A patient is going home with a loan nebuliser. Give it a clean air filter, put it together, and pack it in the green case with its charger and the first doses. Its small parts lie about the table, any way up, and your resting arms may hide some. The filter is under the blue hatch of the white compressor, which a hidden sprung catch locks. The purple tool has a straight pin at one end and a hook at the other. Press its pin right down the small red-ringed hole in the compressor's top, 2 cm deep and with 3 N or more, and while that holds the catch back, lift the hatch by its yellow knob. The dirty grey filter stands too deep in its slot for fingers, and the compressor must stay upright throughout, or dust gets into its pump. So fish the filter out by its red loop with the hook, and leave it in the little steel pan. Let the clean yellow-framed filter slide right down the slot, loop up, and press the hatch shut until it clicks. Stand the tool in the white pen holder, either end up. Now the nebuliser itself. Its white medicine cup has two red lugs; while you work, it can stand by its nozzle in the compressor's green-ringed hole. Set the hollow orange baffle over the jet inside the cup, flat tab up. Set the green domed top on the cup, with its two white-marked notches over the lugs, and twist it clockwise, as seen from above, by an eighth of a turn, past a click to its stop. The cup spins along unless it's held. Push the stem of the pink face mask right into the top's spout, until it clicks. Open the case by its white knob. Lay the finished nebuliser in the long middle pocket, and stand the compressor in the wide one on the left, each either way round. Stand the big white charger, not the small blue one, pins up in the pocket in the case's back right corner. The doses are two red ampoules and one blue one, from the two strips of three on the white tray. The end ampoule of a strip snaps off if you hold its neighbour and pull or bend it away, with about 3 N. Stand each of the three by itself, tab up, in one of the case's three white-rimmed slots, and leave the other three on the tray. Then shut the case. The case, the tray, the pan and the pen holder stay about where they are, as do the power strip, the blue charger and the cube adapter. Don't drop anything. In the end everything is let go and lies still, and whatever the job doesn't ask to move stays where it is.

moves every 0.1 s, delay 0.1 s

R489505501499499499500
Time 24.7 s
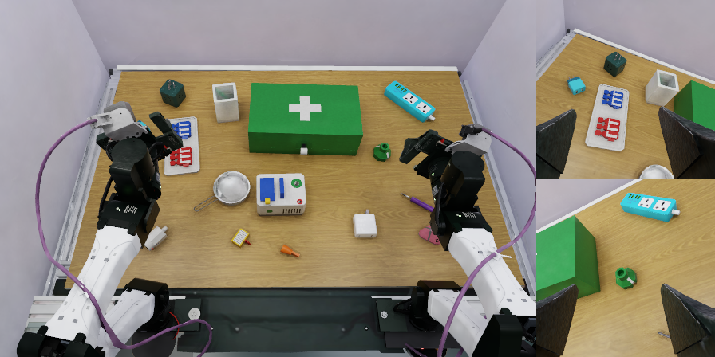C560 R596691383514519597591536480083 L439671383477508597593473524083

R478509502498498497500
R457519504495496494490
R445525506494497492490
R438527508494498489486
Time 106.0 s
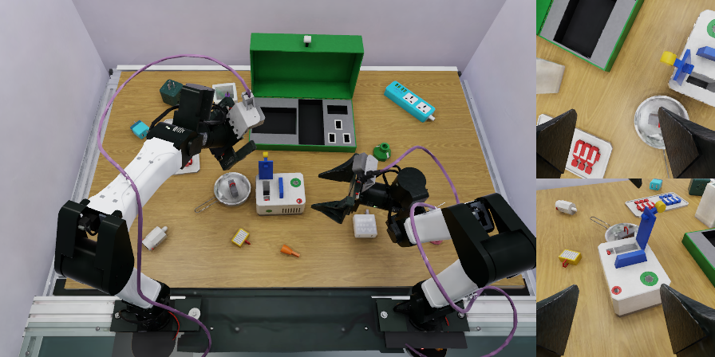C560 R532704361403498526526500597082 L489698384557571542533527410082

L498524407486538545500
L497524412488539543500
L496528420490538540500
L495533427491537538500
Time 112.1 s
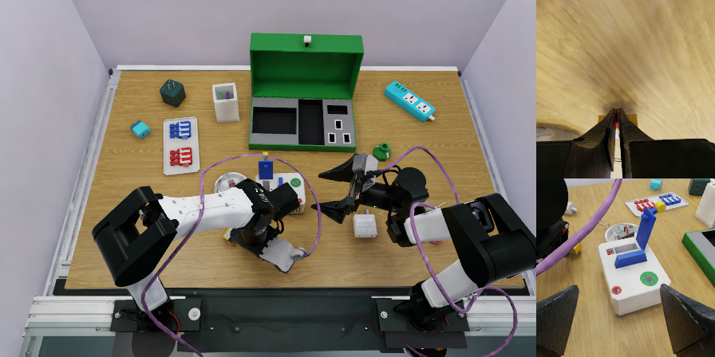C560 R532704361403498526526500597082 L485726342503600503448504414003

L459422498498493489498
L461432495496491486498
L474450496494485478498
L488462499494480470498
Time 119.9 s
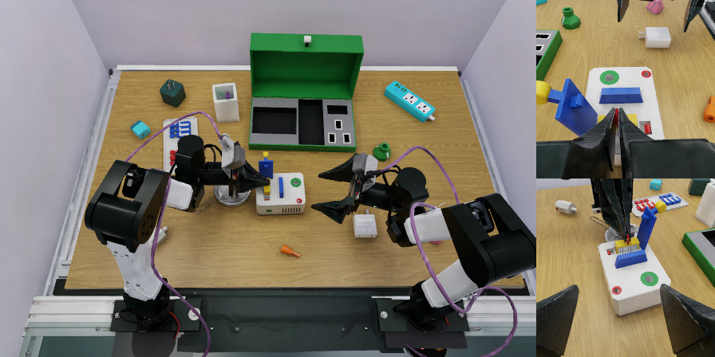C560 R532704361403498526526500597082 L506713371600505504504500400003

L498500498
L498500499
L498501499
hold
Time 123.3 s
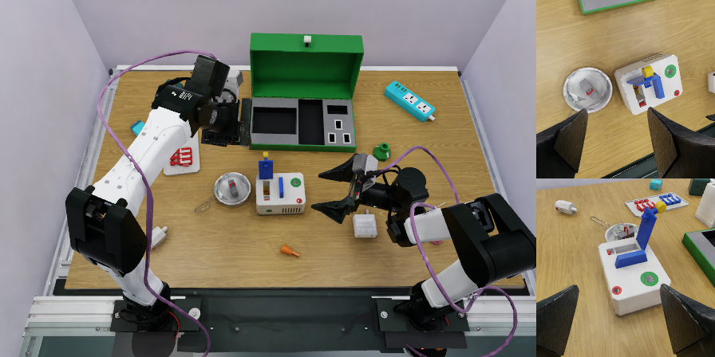C560 R532704361403498526526500597082 L489689386525585547597481484060

L522504512502476521500
L531504509502483514500
L526502507502489509500
L519498506503491506500
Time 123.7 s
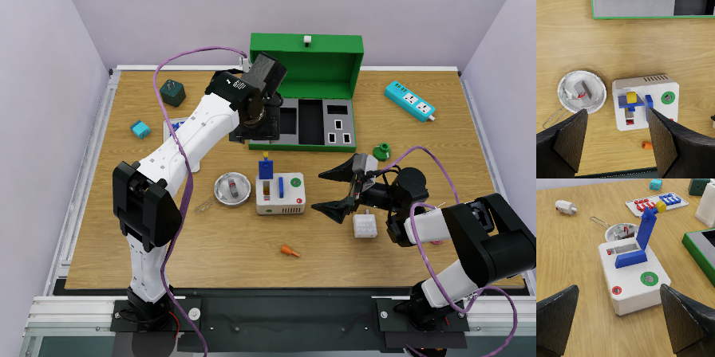C560 R532704361403498526526500597082 L502693388504588548600496499060

L506495504503493505500
L498493503504495504500
L494493502503496504500
L494493503503498504500
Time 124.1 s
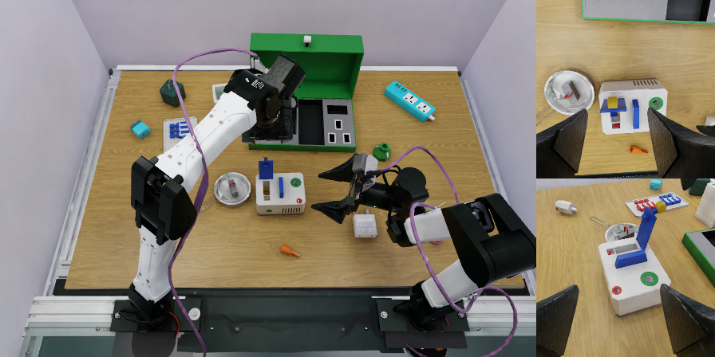C560 R532704361403498526526500597082 L504694389502588548600496503060

L494493503503498504500
L495492503504498504500
L496493503504499503500
L498497502502499503500
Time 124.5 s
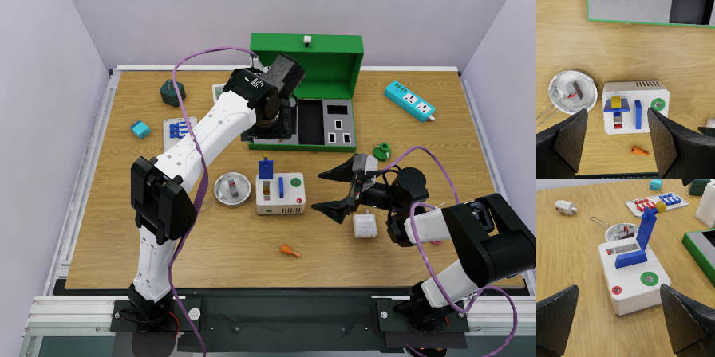C560 R532704361403498526526500597082 L503692389499587550600498504060

hold
hold
hold
L500502499
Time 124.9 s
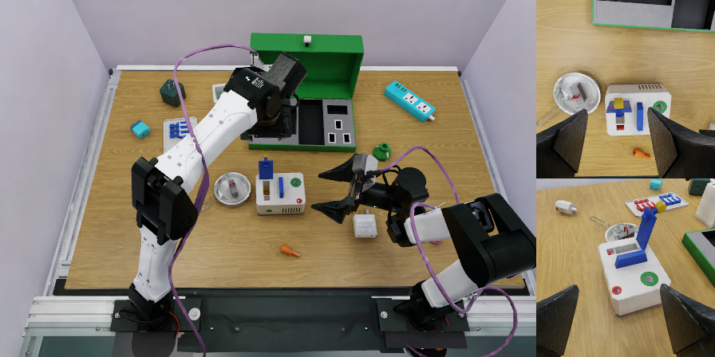C560 R532704361403498526526500597082 L502691389498586551600500504060

L501502500
hold
hold
hold
hold
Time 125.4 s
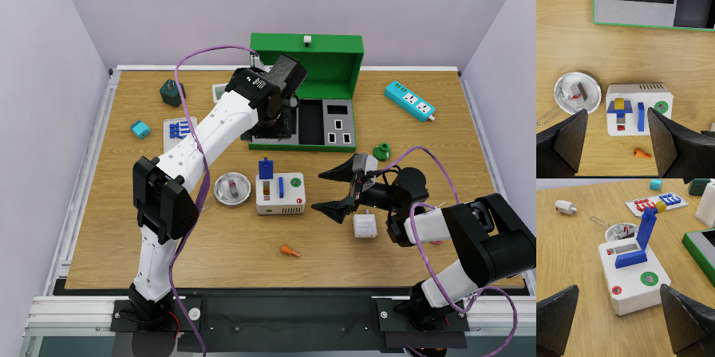C560 R532704361403498526526500597082 L502692389497586550600501504060

hold
hold
L501508496500500499473
L501517493500500499473
L501525491500501499480
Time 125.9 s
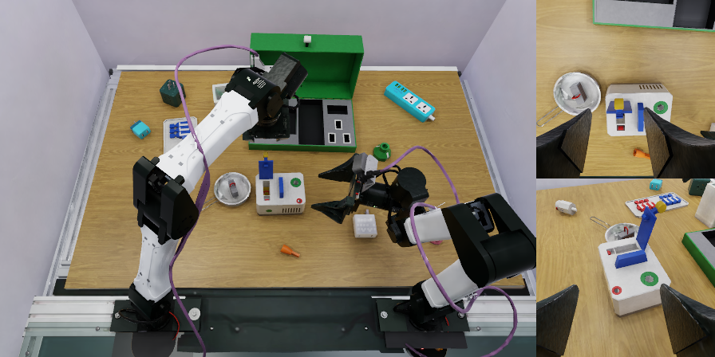C560 R532704361403498526526500597082 L502697388495588548600503504034

L501523491
L503511496505500495500
L505503499507500493500
L505499501507500494500
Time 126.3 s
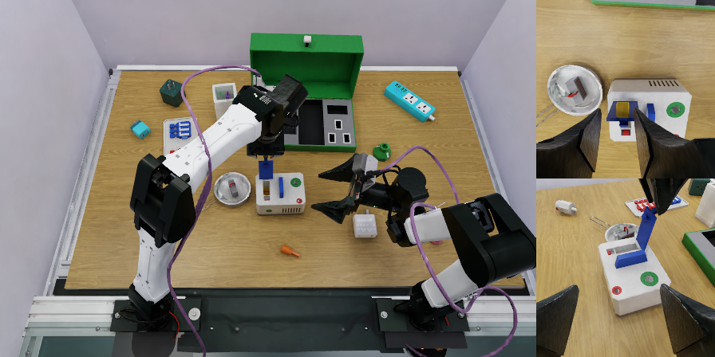C560 R532704361403498526526500597082 L501705385495588547600504504032

L505499501506500495500
L504496501505500495500
L502495501504500496500
L500492500504500497500
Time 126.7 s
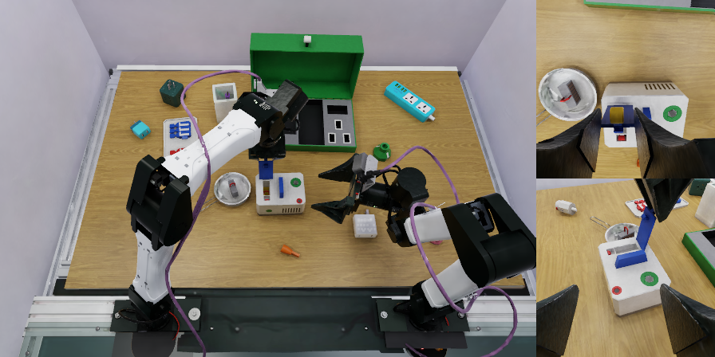C560 R532704361403498526526500597082 L503707385496588548600503504032

L500491500503500497500
L499492499503500497488
L499492499503500497488
L499492499503500497492
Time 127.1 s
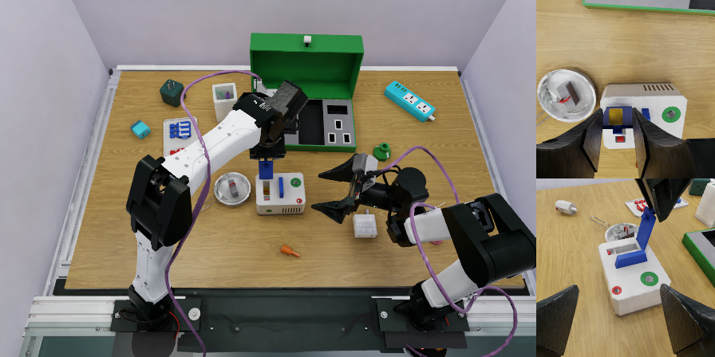C560 R532704361403498526526500597082 L503706385497587549600502504021

L500494500
L501498501
L500503501
L500504500499500501480
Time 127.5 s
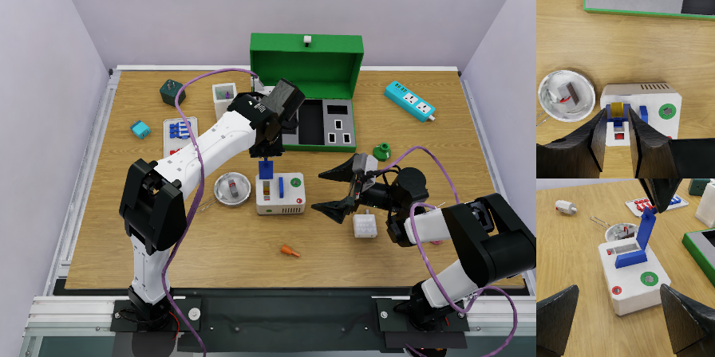C560 R532704361403498526526500597082 L503704386499586551600499504016

L500504499499500501480
L500503500499500501488
L500503500499500501489
L500503500499500501489
L499503500
L500503500
L500503499
L500503500
L500503500
L500503500
L500503500
L500503500
L500502499
L500502499
L500502499
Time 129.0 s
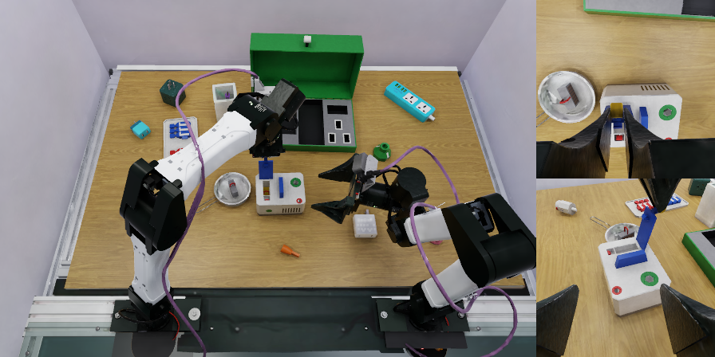C560 R532704361403498526526500597082 L503704386499586552600499504012

L500502498
L500502498
L500502498
L500499488495500500490
L500497479492500500490
L500497470489500500490
L501498462487500499490
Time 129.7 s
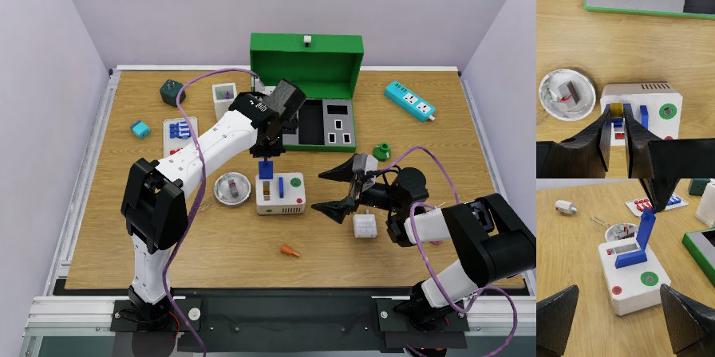C560 R532704361403498526526500597082 L503703384498587549600500505012

L501503458486501499490
L501506454485501499490
L502512450483502499490
L501519449482502499490
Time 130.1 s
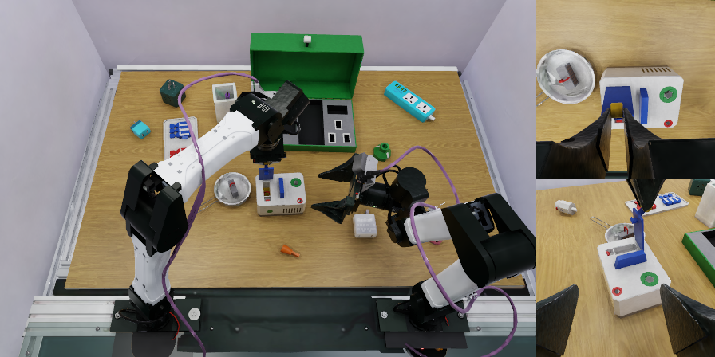C560 R532704361403498526526500597082 L503703377497590543600500506012

L500527454482502499490
L501531462484502499490
L499528476487500499490
L498523487489499499490
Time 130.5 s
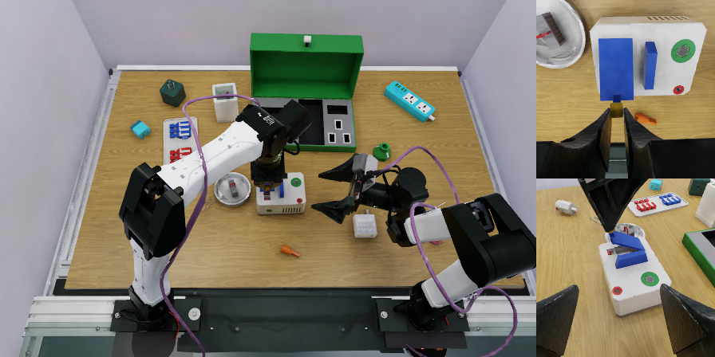C560 R532704361403498526526500597082 L503711364498597525600501504012

L498519492492499499490
L498518494494500499490
L499515495497500498490
L499513496
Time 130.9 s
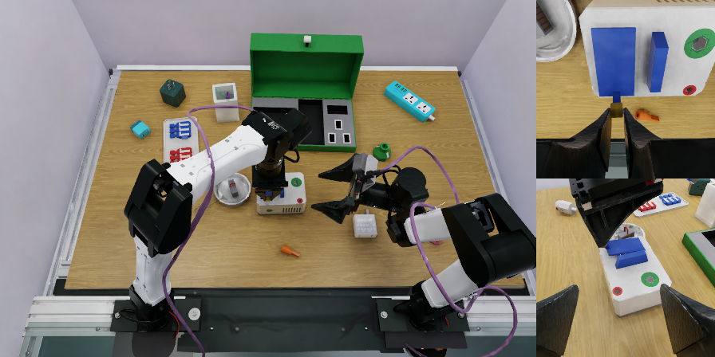C560 R532704361403498526526500597082 L504716361497598518600502504012

L499513496
L499513497
L499510498
L499510498
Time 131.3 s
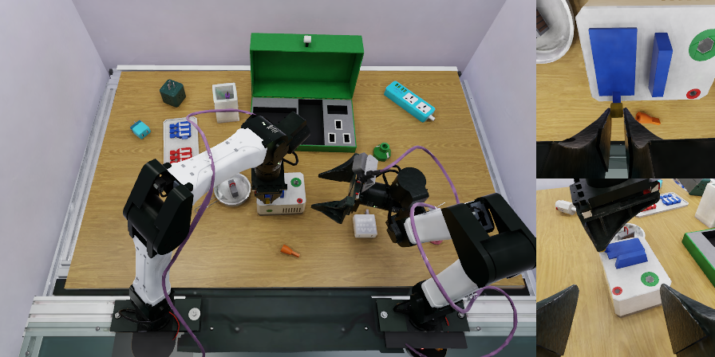C560 R532704361403498526526500597082 L504718361499598519600501504012

L499510498
L499510498
L499510498
L499510498
L498510498
L498510498
L499510498
L499510498
L499510498
L498510498
L498510498
L499506498499500500521
L499502498499500500521
L498491496499500500519
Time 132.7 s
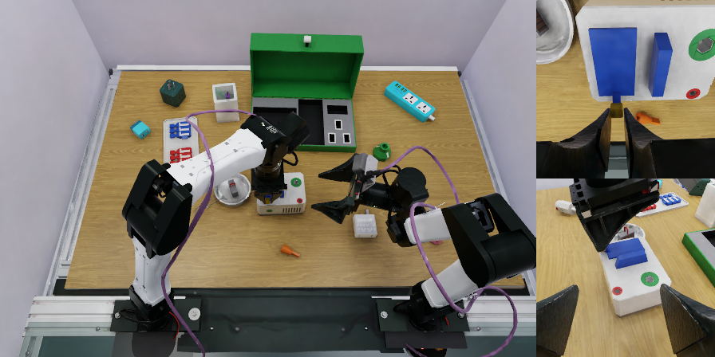C560 R532704361403498526526500597082 L504719361498598518600501504030

L499478494
L497464492500498498500
L497454492501496497500
L480464488500482494500
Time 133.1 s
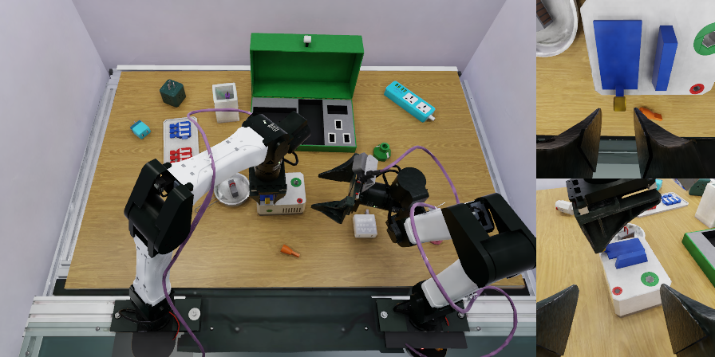C560 R532704361403498526526500597082 L503714360496599516600503506032

L463476485499468492500
L448488481498454490500
L440494483498445489500
L443499485498442488528
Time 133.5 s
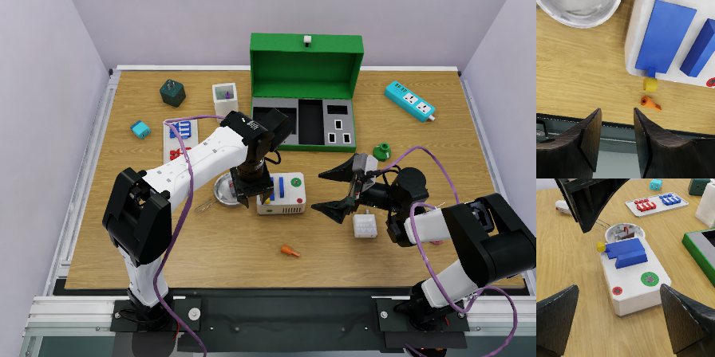C560 R532704361403498526526500597082 L490712354495599511592501540032

L448502486499441487528
L451504489501441487532
L451505490502441487514
L451505490503441487520
